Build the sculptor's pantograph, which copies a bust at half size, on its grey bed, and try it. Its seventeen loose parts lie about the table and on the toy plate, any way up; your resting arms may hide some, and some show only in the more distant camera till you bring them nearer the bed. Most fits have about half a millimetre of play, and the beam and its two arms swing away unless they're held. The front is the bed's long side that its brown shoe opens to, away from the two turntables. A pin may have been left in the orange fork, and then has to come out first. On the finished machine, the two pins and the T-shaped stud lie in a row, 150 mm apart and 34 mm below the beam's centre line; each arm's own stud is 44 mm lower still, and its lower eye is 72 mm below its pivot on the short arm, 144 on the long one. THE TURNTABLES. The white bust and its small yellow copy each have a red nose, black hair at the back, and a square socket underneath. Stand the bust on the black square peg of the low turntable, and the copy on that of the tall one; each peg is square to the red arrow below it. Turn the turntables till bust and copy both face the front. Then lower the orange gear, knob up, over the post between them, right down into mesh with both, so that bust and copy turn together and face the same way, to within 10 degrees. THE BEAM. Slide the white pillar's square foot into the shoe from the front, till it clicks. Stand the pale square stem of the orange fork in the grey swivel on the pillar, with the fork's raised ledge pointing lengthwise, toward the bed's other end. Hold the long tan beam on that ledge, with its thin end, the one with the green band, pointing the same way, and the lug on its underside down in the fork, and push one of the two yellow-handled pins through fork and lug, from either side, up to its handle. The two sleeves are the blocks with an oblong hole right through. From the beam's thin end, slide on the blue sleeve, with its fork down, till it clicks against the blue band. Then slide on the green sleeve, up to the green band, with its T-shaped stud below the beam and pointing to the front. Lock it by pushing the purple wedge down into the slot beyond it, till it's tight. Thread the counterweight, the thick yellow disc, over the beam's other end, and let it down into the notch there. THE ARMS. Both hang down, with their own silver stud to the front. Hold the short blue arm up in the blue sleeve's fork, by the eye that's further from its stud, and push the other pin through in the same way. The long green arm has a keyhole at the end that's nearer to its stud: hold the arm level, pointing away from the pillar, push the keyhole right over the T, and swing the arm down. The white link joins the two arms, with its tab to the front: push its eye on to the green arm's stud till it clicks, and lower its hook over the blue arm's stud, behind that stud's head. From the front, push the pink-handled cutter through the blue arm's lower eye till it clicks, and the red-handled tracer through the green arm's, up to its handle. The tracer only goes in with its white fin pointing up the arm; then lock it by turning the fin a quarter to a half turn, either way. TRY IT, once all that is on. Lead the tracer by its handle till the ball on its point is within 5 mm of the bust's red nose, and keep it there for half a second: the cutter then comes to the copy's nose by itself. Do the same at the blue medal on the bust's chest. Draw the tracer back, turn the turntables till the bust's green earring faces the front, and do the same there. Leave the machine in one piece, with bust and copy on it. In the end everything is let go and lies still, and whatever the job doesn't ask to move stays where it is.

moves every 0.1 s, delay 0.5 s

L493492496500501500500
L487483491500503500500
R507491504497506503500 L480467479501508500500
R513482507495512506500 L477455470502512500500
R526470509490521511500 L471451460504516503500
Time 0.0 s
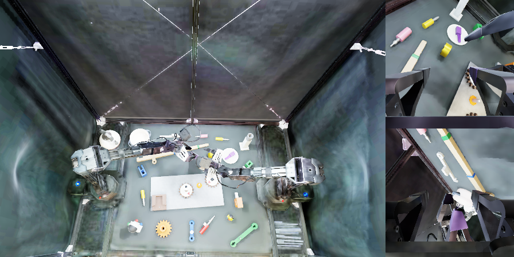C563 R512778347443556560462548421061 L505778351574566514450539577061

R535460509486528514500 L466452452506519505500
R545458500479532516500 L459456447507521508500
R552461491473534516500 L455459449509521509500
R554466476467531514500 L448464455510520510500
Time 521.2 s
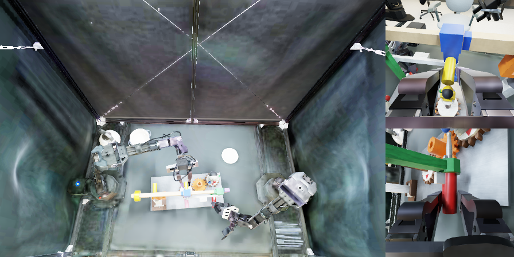C563 R527803287428553545561579507020 L493762301518547413598502521017

R500500501501500494490
R500501501500500493490
R500500500500500493490
R500501501500500493490
R500501501500501493490
R500501500500501494490
R500501500500501494490
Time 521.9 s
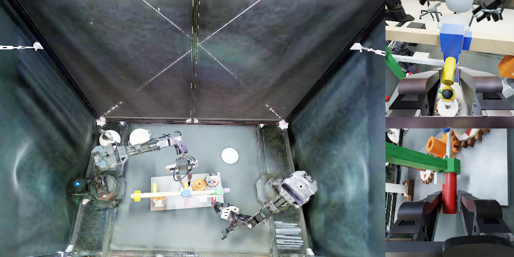C563 R527803287431557545566574507020 L493762300518546413598502521017

R500501499500500493490
R500501500500500491490 L500501501500500500528
R500500499500501490490 L500500501500500500528
R501500499499502488490 L499497511500499500520
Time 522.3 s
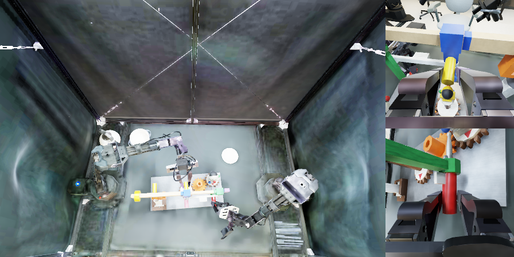C563 R527803288436562545572569507020 L493762300518546413598502521017

R500499499500502486490 L497492520
R500500499500501484490 L496487531
R500500499500502483490 L496483538
R501502499500502481490 L498493534500491509500
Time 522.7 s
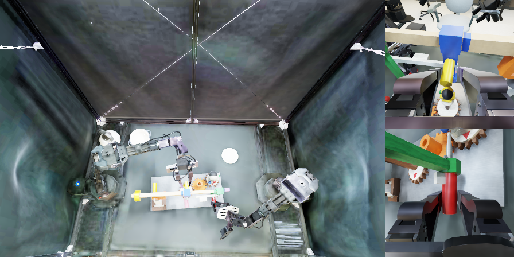C563 R528804288444569546579560507020 L493762300518546413598502521040

R502503499500502479490 L502504528499483519500
R501502498500502478490 L504511524497476527500
R501501497500502477490 L505515525496471531500
R501499496500502477490 L503517525494469533500
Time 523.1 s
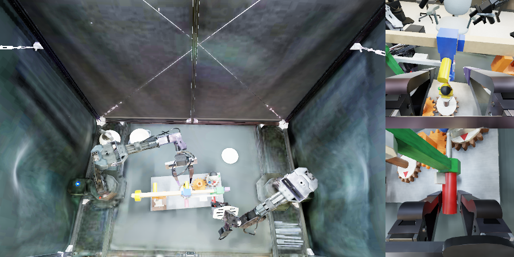C563 R528803288456577547588547506020 L491758305517545412598502520043

R502497496500501477490 L501516525493468534500
R502495496500501477490 L500515523491469533500
R502493495499501477490 L498515520491469533500
R503491496499501477490 L498516517490469532500
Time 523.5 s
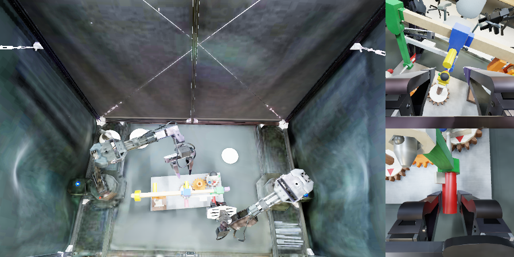C563 R529803288478585548597523505020 L492758313524547415588528539043

R503490497499501477490 L497517514490469532500
R504490496500501477490 L497518511489470532500
R503489497500500477490 L496517510489470532500
R504489496499500477490 L495519507488470532500
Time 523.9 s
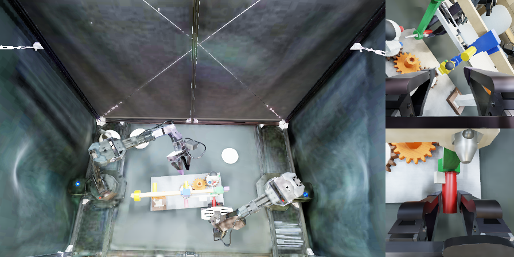C563 R530801287503587549600495503020 L493764320534550420546565560043

R504489497499500477490 L495519506488469532500
R503489497500500477490 L494520502487470532500
R503490497500500477490 L495519499487470531500
R503491498499500477490 L494520496487470531500
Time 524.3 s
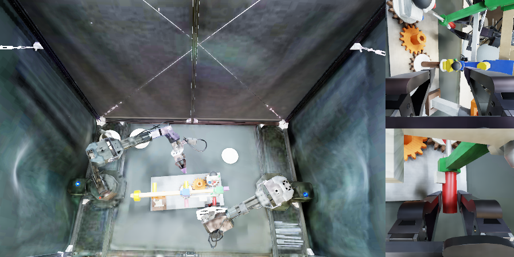C563 R531797286530582548594465502020 L492771323541555427482583553043

R503493498500500476490 L494519494487470530500
R501494499500500480490 L493519491487470530500
R502496499500499484490 L493519489486470530500
R501497499499499491490 L493518488487471528500
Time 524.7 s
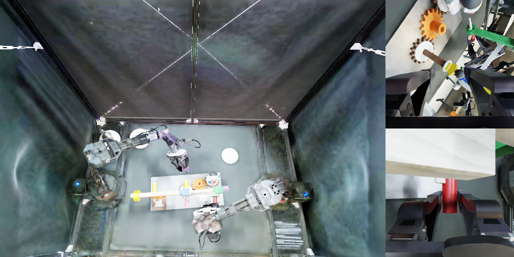C563 R533794285549573548582443501020 L491777323544559432438574525043

R501497499499499496490 L493517487488472526500
R500497499 L494514490491476522500
R501498499 L494512491493480518500
L495510493495486514500
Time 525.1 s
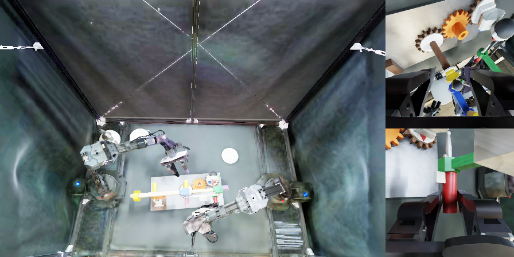C563 R533791285566558548566425500020 L489783320545564438412544482043

R501498499 L496508496497490510500
L496506499499495506500
L497506501501498503500
L497505502
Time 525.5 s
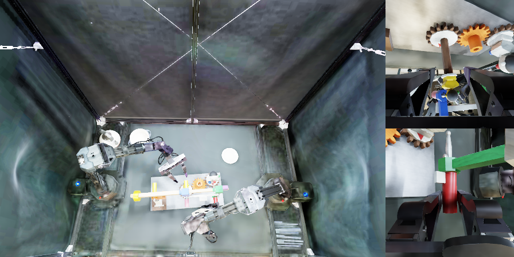C563 R534791285569554548562422500020 L487787315545568442416510447043

L497505501
L497504501
L497504501
L497504501
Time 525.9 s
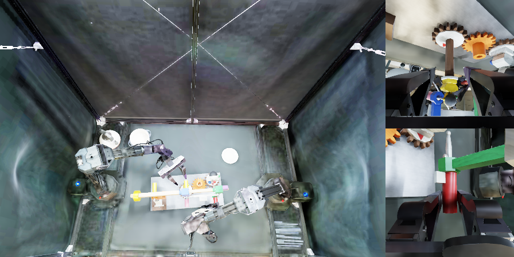C563 R534791285569554548562422500019 L486788313544570444423498437043

L497504502
L498504502
L497504502
L498504502
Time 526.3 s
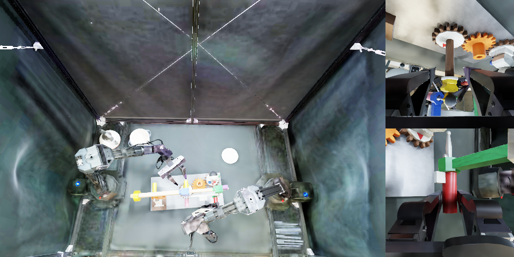C563 R534791285569554548561421501019 L486788313544570444423498437043

L498503501
L499503502
L498503501
L499502502
L498503501
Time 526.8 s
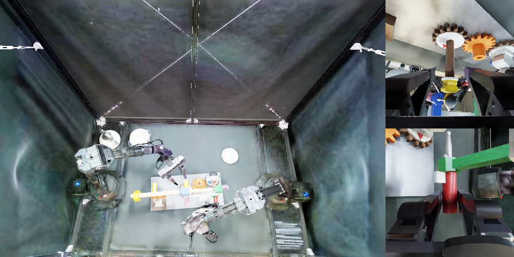C563 R534791285569554548561421501019 L486789313544570444423498437043

L498503501
L499503502
L499503501
L499502501
L498503501
L499502501
L499503502
L499503501
L499502501
R502501502500500498490 L499502502
R505502502500499497490 L499503501
R506502504500499496490 L499502502
R506502504501499496490 L499503501
R505502505500499496490 L499502501
R505500506500499497490 L499503501
R503498507 L499502501
R502496508 L499502501
R501497508 L499502501
R501496509 L499502501
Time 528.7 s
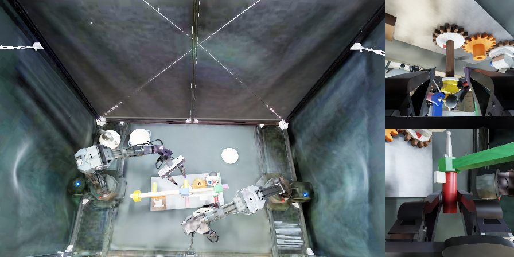C563 R535791285570552549558419502019 L486789313544570444423498437043

R501496507 L499502501
R501496504 L499502501
R501496503 L499502501
R501496502 L499502502
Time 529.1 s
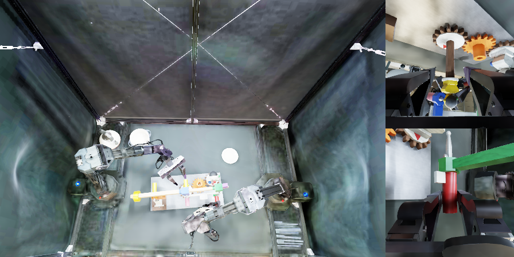C563 R536791287571550550557418502019 L486789313544571444423498437043

R501496503 L499502502
R501496502 L499502501
R499497501500499501490 L499502501
R498499500 L499502501
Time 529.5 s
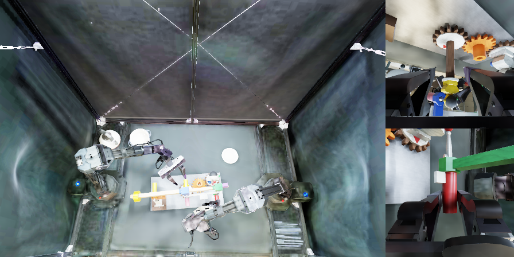C563 R536791288571549550556417502019 L486789313544571444423498437043

L499502501
L499502501
L499502501
L499502501
L499502502
L500502501
L499502501
hold
L499502501
L499502501
L499502501
L499502501
L499502501
L499502502
L499502501
L499502501
L499502501
L499502501
L499502501
L499502501
L499502501
L500502501
hold
R497503494500501502490
R494505488499503504490
R493510486500504505490
R494515487500504504490
R494520492500503504490
R494521495500502504490
R495521501500500504490
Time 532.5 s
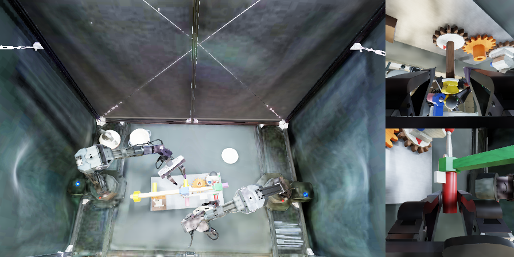C563 R534791287570553549560420502019 L486789313544571445423498437043

R498520505501499503490
R500518509501498502490
R500514511501498502490
R501509509
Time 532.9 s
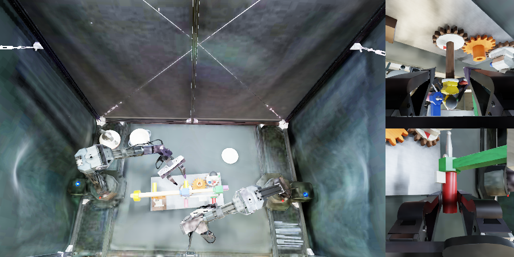C563 R531794284567558546565424500019 L486789314544571445423498437043

R502505508500499500490
R503503509
R503503509500499498490
R502503510501499498490
